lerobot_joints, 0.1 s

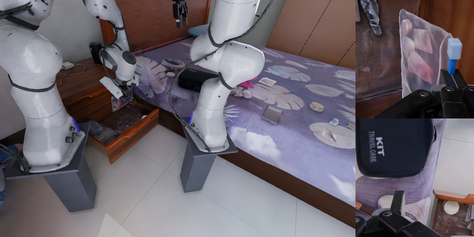R joints -42 -22 48 -124 4 99 -55, 428 -257 707, -15 -21 -97, -82 57 0, 88. L joints -36 33 7 -135 95 157 -82, 419 118 295, 42 28 -87, 58 65 49, 4. Camera -524 7 895, 73 -24 -64, -22 -97 12
{"right_j1.pos": -41.7, "right_j2.pos": -22.1, "right_j3.pos": 47.7, "right_j4.pos": -124.0, "right_j5.pos": 4.1, "right_j6.pos": 99.5, "right_j7.pos": -55.2, "right_grip.pos": 99, "left_j1.pos": -36.4, "left_j2.pos": 33.3, "left_j3.pos": 7.3, "left_j4.pos": -135.4, "left_j5.pos": 95.2, "left_j6.pos": 157.0, "left_j7.pos": -81.6, "left_grip.pos": 5}

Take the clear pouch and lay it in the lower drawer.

{"right_j1.pos": -41.7, "right_j2.pos": -22.1, "right_j3.pos": 47.7, "right_j4.pos": -124.0, "right_j5.pos": 4.1, "right_j6.pos": 99.5, "right_j7.pos": -55.2, "right_grip.pos": 100, "left_j1.pos": -35.1, "left_j2.pos": 42.7, "left_j3.pos": 7.3, "left_j4.pos": -128.0, "left_j5.pos": 100.7, "left_j6.pos": 158.1, "left_j7.pos": -88.1, "left_grip.pos": 0}
